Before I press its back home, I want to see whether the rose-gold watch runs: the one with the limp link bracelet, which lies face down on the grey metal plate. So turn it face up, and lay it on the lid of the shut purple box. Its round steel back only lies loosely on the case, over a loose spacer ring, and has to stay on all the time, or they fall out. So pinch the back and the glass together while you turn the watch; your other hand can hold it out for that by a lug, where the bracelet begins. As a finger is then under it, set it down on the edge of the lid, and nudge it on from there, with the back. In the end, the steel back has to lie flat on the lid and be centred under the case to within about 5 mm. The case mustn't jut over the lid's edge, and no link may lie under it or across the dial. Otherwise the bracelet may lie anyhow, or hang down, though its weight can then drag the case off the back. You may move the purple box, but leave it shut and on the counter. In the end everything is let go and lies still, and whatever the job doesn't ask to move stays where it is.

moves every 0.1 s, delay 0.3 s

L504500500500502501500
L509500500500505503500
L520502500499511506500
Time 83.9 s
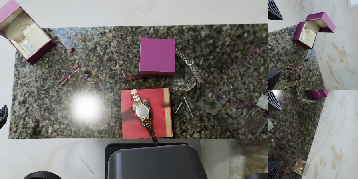C578 R606681283467560573591499542103e596690182 L391681285531558575592502461104e402691184

L529503500499516508500
L536504500499520511500e493485486
L540504500499522512500e488481486
L540506498498523513493
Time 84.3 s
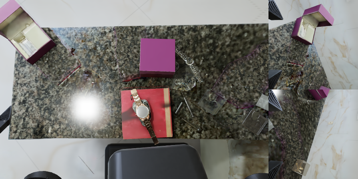C578 R606681283467560573591499542103e596690182 L397681284536561571585510448104e401689182

L541505499498523513493
L542505499498523513488
L542504499498524513490
L542504499498524513487e467471513
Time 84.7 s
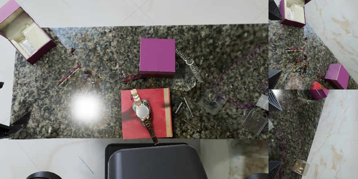C578 R606681283467560573591499542103e596690182 L414682284545568557561523424100e396683180

L541504500499524514491e464467519
L541505498499524514488
L542505499499524513491
L542503500499524514488
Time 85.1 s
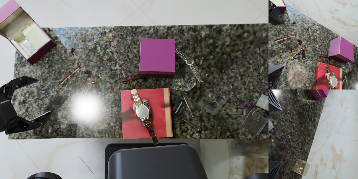C578 R606681283467560573591499542103e596690182 L429683284548576543532530410088e386675185

L542503499499524514491
L540502500500525514487
L539502500500524515491
L537502501500524515487
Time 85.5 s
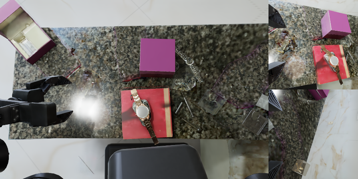C578 R606681283467560573591499542103e596690182 L448685283544586524490531406073e372655206

L535502502500524516491
L535504502500523516488
L536505501500524516491
L538507499499524515488
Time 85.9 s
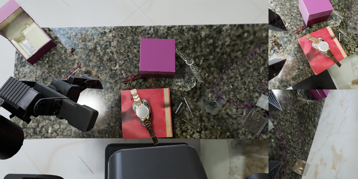C578 R606681283467560573591499542103e596690182 L464686282536592512458528413061e370627229

L539508499499524515491
L536512498498523514494
L532515499499521512500
L523517498499516509500
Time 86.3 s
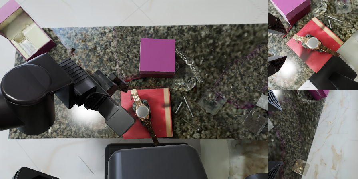C578 R606681283467560573591499542103e596690182 L481687282516599503425515436047e393596254

L515518497499513508500
L507514498499509505500
L503510498499506503500e510506510
L500505499
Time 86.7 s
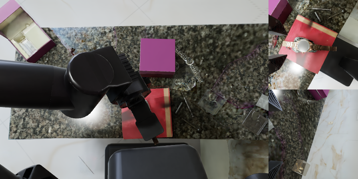C578 R606681283467560573591499542103e596690182 L490692282504600501411504454045e410591266

L501503499
hold
hold
hold
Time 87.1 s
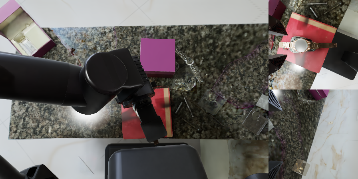C578 R606681283467560573591499542103e596690182 L491695282500600500408500461045e415592270

L500503499
L500506499
L499513499
L499519499
L498521497
L498520497
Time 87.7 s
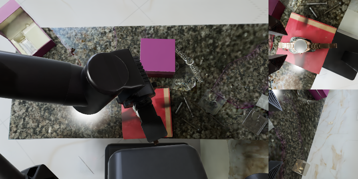C578 R606681283467560573591499542103e596690182 L492698282500600501408501461045e416593271

L499517498
L499515498
L499512499499499500493
L499509499499499500493
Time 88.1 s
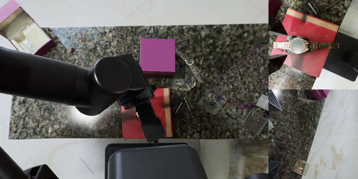C578 R606681283467560573591499542103e596690182 L491705282500600500408500461045e418595274

L500506500500500500490
L500504500500500501493
L499502500500500501492
L499501500500500500495
